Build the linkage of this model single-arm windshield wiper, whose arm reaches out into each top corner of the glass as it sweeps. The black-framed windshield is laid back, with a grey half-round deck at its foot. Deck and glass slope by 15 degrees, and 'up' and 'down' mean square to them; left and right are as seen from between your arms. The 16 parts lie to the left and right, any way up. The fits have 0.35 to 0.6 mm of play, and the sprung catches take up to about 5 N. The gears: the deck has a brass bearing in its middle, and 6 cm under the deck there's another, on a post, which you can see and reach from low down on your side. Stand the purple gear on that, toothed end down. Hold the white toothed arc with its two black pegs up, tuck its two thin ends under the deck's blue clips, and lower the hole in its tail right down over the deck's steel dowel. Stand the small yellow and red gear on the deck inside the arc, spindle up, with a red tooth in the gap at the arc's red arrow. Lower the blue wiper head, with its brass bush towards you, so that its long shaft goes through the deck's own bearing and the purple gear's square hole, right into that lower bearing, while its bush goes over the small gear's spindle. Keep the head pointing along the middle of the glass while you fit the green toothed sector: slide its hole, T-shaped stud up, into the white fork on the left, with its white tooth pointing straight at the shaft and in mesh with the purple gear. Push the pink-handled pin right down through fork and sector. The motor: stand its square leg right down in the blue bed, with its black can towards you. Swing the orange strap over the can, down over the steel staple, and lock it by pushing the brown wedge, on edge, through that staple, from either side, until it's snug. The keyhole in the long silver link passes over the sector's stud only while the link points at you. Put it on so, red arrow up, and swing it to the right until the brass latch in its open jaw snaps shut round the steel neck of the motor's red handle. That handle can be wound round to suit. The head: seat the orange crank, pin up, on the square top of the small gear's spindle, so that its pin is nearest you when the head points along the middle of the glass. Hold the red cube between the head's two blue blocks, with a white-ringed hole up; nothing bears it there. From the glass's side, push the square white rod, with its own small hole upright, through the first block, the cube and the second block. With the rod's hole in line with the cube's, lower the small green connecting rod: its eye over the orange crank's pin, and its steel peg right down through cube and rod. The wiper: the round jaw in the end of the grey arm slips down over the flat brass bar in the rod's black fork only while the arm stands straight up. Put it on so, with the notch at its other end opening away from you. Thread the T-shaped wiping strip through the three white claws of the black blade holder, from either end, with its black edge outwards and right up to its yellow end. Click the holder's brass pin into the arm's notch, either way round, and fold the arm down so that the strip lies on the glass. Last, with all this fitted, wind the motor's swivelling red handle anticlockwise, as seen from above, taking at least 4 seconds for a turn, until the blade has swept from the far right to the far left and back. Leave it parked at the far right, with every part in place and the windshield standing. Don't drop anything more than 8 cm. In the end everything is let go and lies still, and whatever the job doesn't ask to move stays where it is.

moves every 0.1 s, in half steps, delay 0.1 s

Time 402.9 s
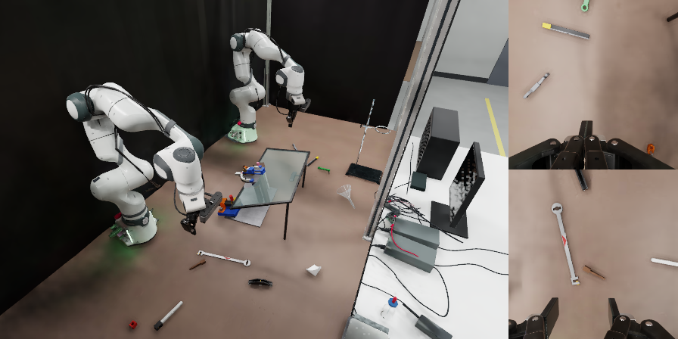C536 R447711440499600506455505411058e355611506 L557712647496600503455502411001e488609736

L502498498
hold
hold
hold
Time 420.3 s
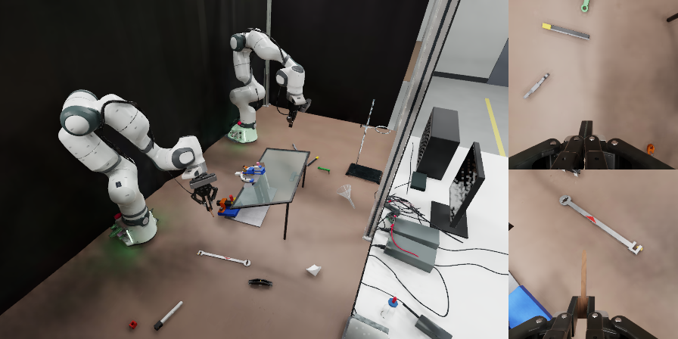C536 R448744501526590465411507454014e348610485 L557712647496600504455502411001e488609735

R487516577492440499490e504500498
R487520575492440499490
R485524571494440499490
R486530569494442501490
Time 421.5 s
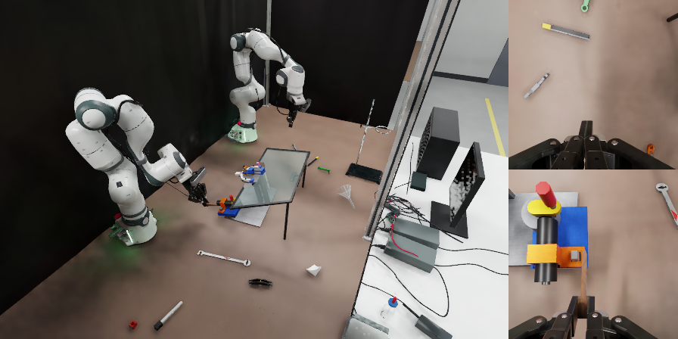C536 R440756520550585481464500407014e357609490 L557712647496600504455502411001e488609735

R506542525503496506490
R504542522503498508490
R504540520503500508490
R504538520503500506490
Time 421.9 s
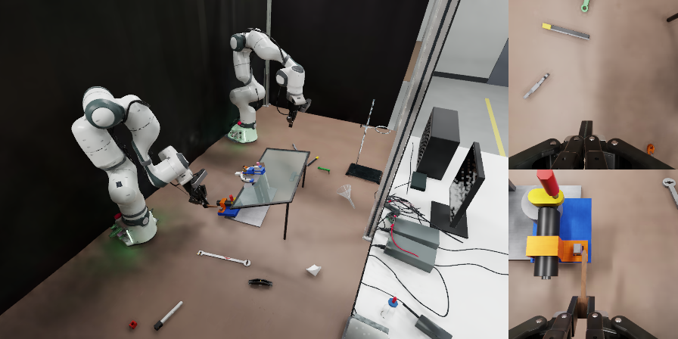C536 R440760521550585482466500406014e363609493 L557712647496600504455502411001e488609735

R504536518503500506490
R504534518501500506490
R505528516501500506490
R505524516501498506490
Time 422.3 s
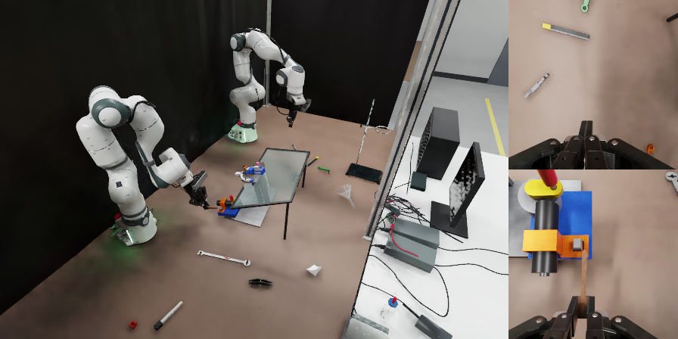C536 R440763522549585482466500406014e367609494 L557712647496600504455502411001e488609735

R505520516501498506490
R505518516
R505516514
R505516514
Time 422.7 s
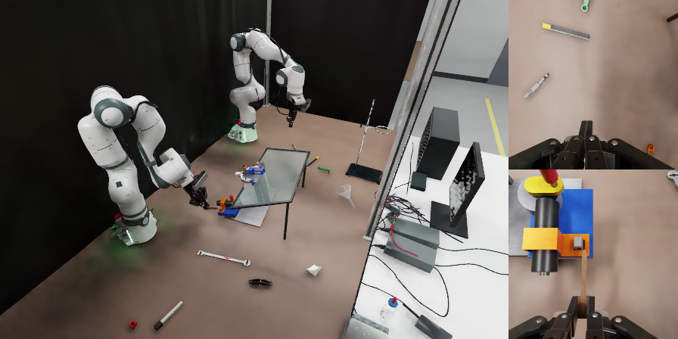C536 R440763522549585482466500406014e369609495 L557712647496600504455502411001e488609735

R503516512
R501514510
R499510508
R497504506
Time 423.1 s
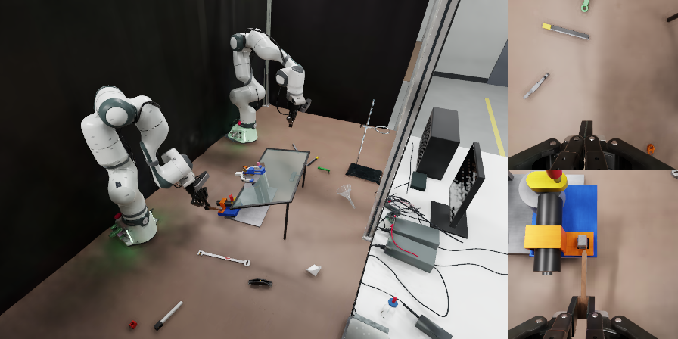C536 R441765523548586482466499406014e372610496 L557712647496600504455502411001e488609735

hold
R498496500
R498494498
R498494498
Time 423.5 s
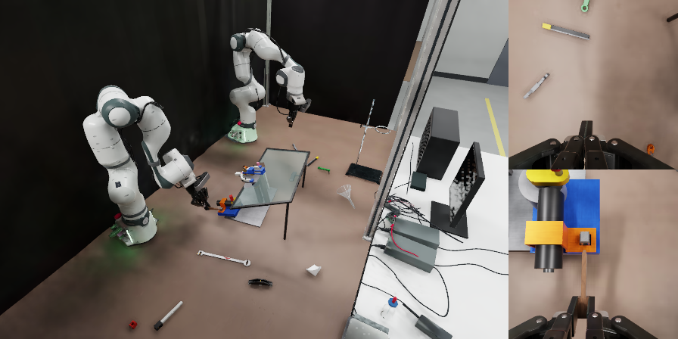C536 R440766524547587483466499406014e374610497 L557712647496600504455502411001e488609735

R498494498
R498494498
R498494498
R498494498
R498494498
R498494498
R498494498
R498496498
R498498498
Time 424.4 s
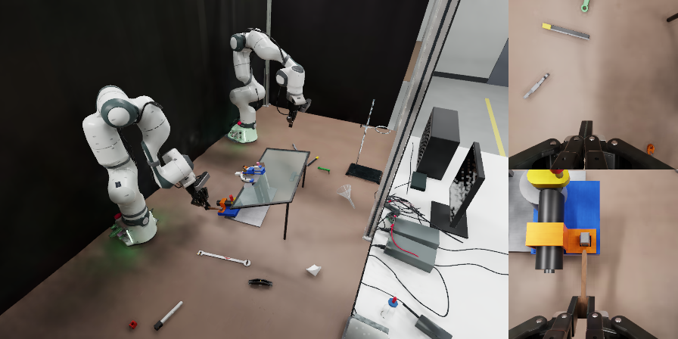C536 R441766524547587483466500406014e373610497 L557712647496600504455502411001e488609735

hold
hold
hold
hold
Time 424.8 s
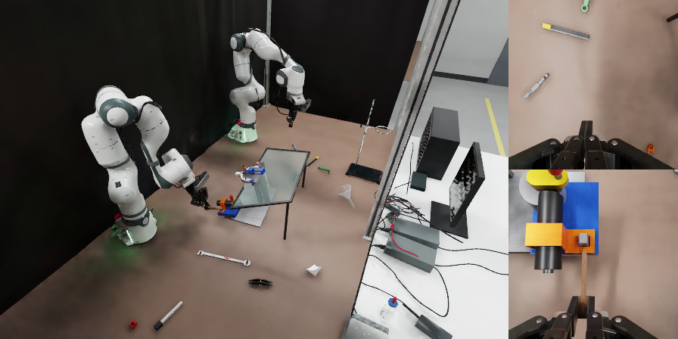C536 R440765524547586483466500406014e372610497 L557712647496600504455502411001e488609735

R504502500500500502490
R508504501499500506490
R508504501
R508504501
R510504499
R510504499
R510504499
R510504499
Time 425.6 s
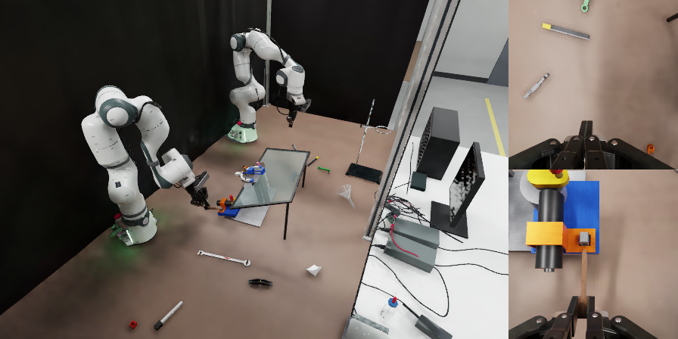C536 R440765524547587483467500406014e373610496 L557712647496600504455502411001e488609735

R508504499
R504506500
R500508500
R498508502
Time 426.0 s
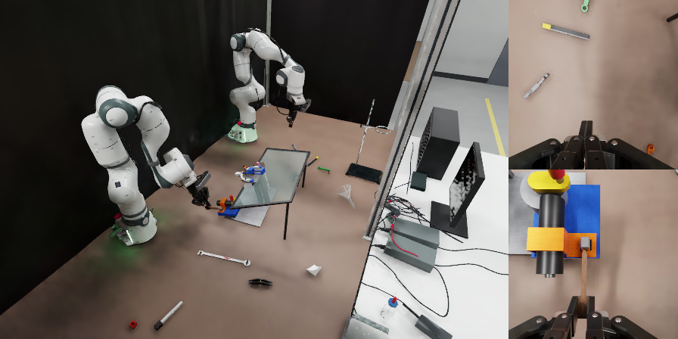C536 R442765524546587483466499406014e373610496 L557712647496600504455502411001e488609735

R498508502
R498508502
R500506502
hold
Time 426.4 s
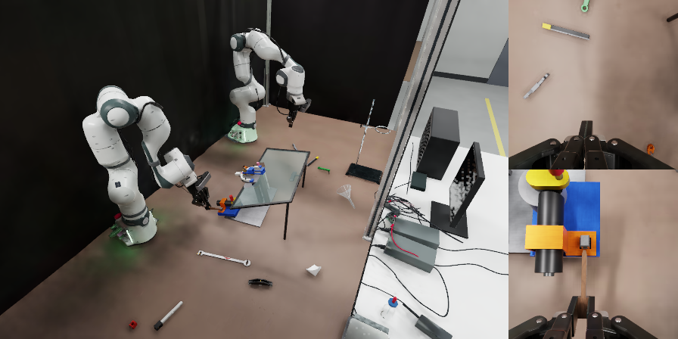C536 R441766524545588483466499406014e374610497 L557712647496600504455502411001e488609735

hold
hold
hold
hold
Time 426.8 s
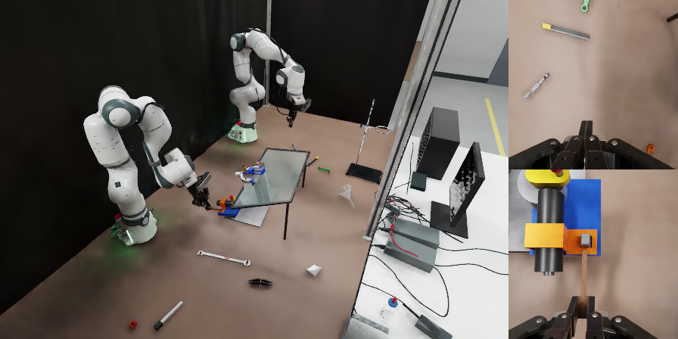C536 R441766524545588483466499406014e375610497 L557712647496600504455502411001e488609735

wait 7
R500496498
R500496498500502498490
R500496498
R500496498
R500496498
R500496498
R500496498
R500496498
hold
hold
